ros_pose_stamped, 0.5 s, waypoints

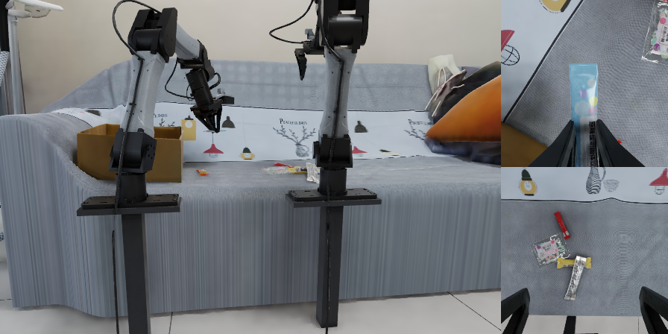R 272 -275 306, 46 -1 -89, 1 -100 2, 98. L 398 30 138, 17 -33 -93, -82 -57 5, 19. Camera -790 80 226, 97 -14 -18, -14 -99 0
right_pose: {position: {x: 0.2719, y: -0.2750, z: 0.3061}, orientation: {x: 0.971, y: 0.010, z: 0.239, w: 0.010}}
right_gripper: {position: 0.0982}
left_pose: {position: {x: 0.3981, y: 0.0304, z: 0.1382}, orientation: {x: 0.872, y: -0.451, z: 0.156, w: 0.108}}
left_gripper: {position: 0.0189}

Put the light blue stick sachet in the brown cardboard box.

right_pose: {position: {x: 0.2718, y: -0.2749, z: 0.3062}, orientation: {x: 0.971, y: 0.010, z: 0.239, w: 0.010}}
left_pose: {position: {x: 0.3995, y: 0.0934, z: 0.2013}, orientation: {x: 0.865, y: -0.448, z: 0.190, w: 0.123}}
left_gripper: {position: 0.0138}
